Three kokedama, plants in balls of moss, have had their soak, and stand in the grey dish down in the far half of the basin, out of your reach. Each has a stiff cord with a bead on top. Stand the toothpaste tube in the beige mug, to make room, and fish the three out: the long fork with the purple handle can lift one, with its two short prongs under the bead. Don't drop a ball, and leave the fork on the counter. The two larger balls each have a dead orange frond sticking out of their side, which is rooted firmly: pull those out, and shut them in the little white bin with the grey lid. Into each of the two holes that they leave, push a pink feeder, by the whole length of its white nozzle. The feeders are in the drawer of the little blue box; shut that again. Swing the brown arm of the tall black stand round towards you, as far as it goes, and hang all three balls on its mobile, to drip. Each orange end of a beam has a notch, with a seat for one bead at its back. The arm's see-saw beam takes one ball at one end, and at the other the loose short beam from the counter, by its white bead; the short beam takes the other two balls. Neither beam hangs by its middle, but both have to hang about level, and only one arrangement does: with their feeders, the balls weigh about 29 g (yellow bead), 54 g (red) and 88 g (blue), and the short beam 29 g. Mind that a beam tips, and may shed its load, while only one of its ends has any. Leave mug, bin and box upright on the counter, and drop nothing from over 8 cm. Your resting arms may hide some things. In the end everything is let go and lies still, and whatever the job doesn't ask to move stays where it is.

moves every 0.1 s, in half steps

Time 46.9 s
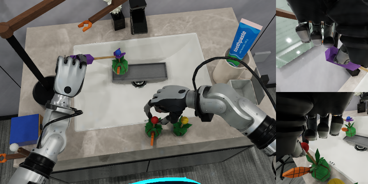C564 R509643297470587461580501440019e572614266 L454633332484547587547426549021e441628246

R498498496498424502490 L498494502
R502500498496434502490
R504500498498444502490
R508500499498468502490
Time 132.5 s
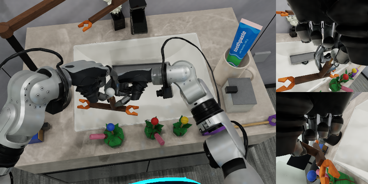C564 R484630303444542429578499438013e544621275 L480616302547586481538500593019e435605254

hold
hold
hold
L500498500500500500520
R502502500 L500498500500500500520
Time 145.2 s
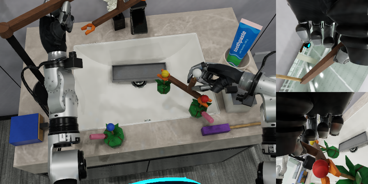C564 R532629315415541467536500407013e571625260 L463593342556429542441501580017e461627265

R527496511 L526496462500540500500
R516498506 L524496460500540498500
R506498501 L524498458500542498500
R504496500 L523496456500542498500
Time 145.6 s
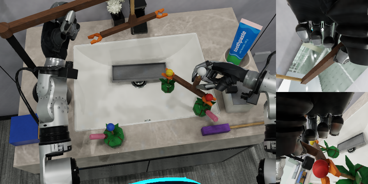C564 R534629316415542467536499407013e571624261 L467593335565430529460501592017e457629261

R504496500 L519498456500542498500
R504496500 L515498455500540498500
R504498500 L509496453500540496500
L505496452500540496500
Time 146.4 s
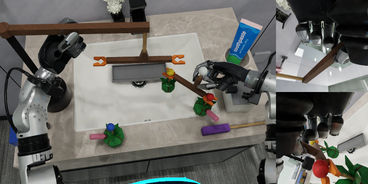C564 R535628316415542467536500407013e571624261 L470593321572431500501501600017e450629256

L492498481501514494500
L490498481501512494500
L488498481500512496500
L488498483500512496500
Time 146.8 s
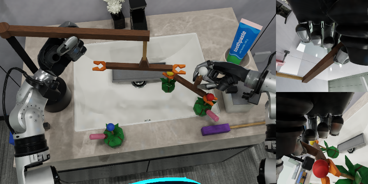C564 R535628316415542467536500407013e571624261 L471593318572430495508501600017e449628256

L489498487500508496500
L489498493501504494500
L490496495
L490496495
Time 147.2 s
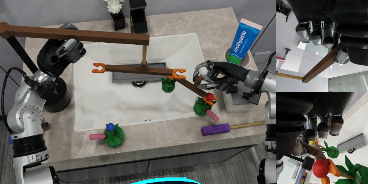C564 R535628316415542467536500407013e571624261 L470593317571430493511501599017e448628256

L490496497
L490496497
L490496497
L492496497
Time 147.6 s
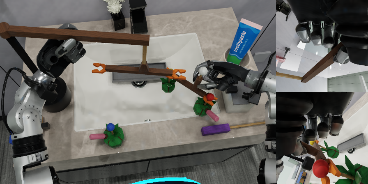C564 R535628316415542467536500407013e571624261 L470593317570429492512501599017e448628256

L494498497
L496498500
hold
hold
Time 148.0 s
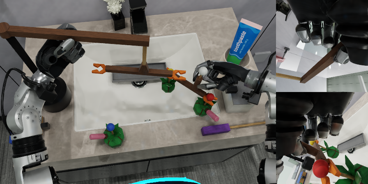C564 R535628316415542467536500407013e571624261 L469593317570429492512501599017e448628256

L498498500500498500529
L498500500500498500529
L483524504498500502516
L465546506
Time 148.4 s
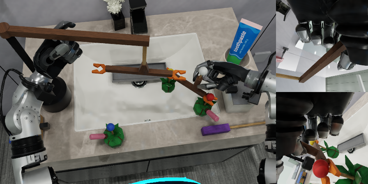C564 R535628316415542467536500407013e571624261 L467593317569428492511499599041e448628255

L463560504497498508500
L474562497497498512500
L501560472501498526500
L519566456500496540500
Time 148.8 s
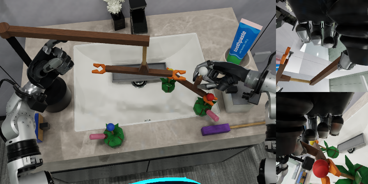C564 R535628316415542467536500407013e571624261 L462604314574434494509501600041e445629251

L541568430504496563496
L555570417506494579500
L552570421507494589500
L545568432509494591500
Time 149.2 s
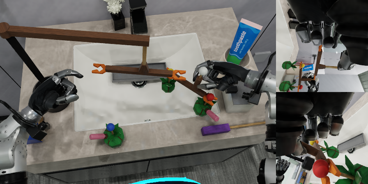C564 R535628316415542467536500407013e571624261 L468617300596473496505503600041e439631236

L532568447509492591500
L527572454507492591500
L524574460507492591495
L522578464507492589495
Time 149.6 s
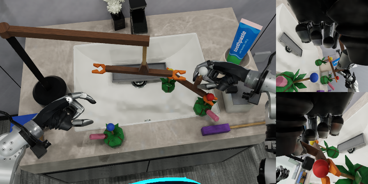C564 R535628316415542467536500407013e571624261 L471629291596527498502503600038e433624226

L517570472507492573500e489476469
L512558479504492557500e494486479
L503536492503492532500
L494520499500492516500
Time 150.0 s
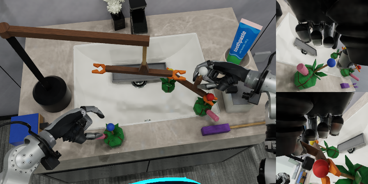C564 R535628316415542467536500407013e571624261 L474637287585553500500500600037e431621223

L489512505501494506500
L489508505500494504500
L489508505500494504500
L489508505500494504500
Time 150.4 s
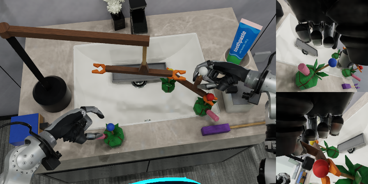C564 R535628316415542467536500407013e571624261 L474637288584554501499501600036e431621223

L492506503
L494502503
L496500502
hold
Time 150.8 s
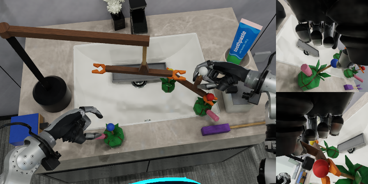C564 R535628316415542467536500407013e571624261 L473638288584555502498500600036e431621223

hold
hold
hold
L516514504
L533526507
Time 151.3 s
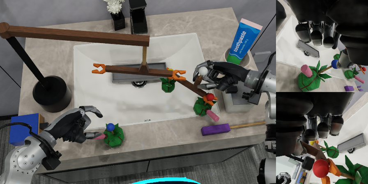C564 R535628316415542467536500407013e571624261 L474638289584555503497500600036e432622223

L540530504
L536528498
L524520496
L519510496
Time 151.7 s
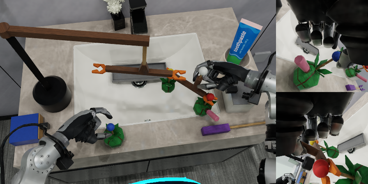C564 R535628316415542467536500407013e571624261 L479643289584555503496500600036e433625225

L510504497
L508500497
L506500499
L506498499
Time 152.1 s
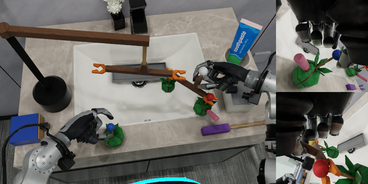C564 R535628316415542467536500407013e571624261 L479643289583555503496501600036e433625225

L506498499502502498472
L504498498502502498472
L504500498502502500492
L502500498502502500492
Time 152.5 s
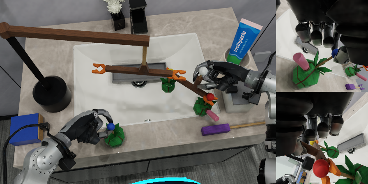C564 R535628316415542467536500407013e571624261 L480643289584555502497500600019e433625225

L502500500500500500492
L498490502
L496482502
L491472505
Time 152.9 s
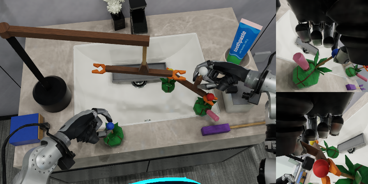C564 R535628316415542467536500407013e571624261 L479642289583556503497500600019e433624226

L489468507
L476460514500496498490
L466454519500494498490
R498500500 L457450532500490500490
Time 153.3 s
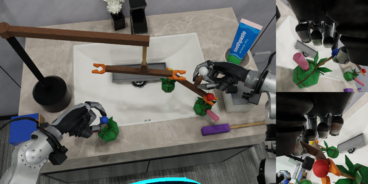C564 R535628316415542467536500407013e571624261 L476635291583556504495499600019e432621228

R496500500 L452450541500490498490
R494500499 L448446553498488498490
R490500499 L447444563498488498490
R488502499 L454444574496490498490
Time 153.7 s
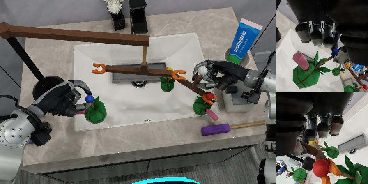C564 R534628316415542468536501407013e571624261 L468625301582556510490497599019e431617235

R484506498 L460454576494492497490
R484508496 L470468573492492497490
R482508496 L477478568494492499490
R484508496 L489486553494494499490
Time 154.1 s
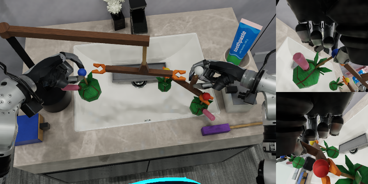C564 R532627316415542468536501407013e571624261 L465617313583554511488499599019e433613246

R486508499 L496490542496496502490
R490508497 L502494524
R492508497 L507494515
R494506497 L507494507
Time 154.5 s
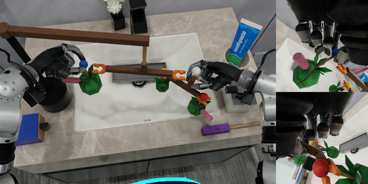C564 R531628315415542468536501407013e571625261 L466617317583555510487501599019e435612251

R496506500 L508492505
R496508500 L504490502
R496508500 L504488502
R496506500 L502488502
